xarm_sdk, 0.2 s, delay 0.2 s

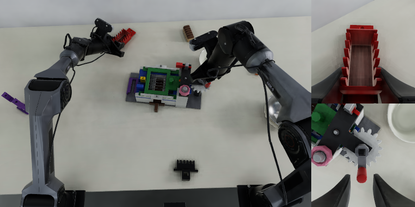R 350 -161 178, 10 7 -99, 43 -90 -2, 28. L 615 162 20, 59 -48 -64, -63 -77 0, 39. Camera -17 -1 830, 40 1 -92, -2 -100 -2
right.set_servo_cartesian([350.3, -160.8, 178.0, -179.0, -7.1, 25.3])
right.set_gripper_position(238)
left.set_servo_cartesian([614.8, 161.7, 20.0, 179.9, -49.9, -39.1])
left.set_gripper_position(333)

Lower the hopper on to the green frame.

right.set_servo_cartesian([350.3, -160.6, 177.9, -179.0, -7.1, 25.4])
right.set_gripper_position(243)
left.set_servo_cartesian([614.3, 163.4, 47.9, 179.7, -49.9, -39.0])
left.set_gripper_position(0)
